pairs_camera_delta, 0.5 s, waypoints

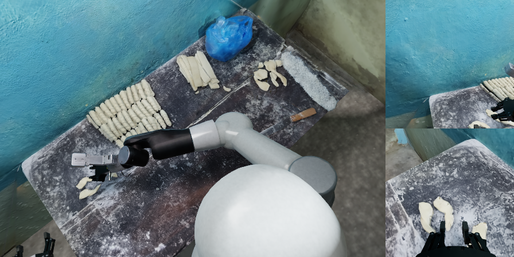R -381 168 940, -76 30 58, -9 -93 36, 28. L -453 329 700, -43 -70 58, 89 -42 16, 69. Camera 1021, 0 -37 -93

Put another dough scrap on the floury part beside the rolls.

R: position x=+130 y=-78 z=+20 rotation rx=-0.3 ry=-0.1 rz=+0.3 grip=+36 | L: position x=+0 y=-1 z=+0
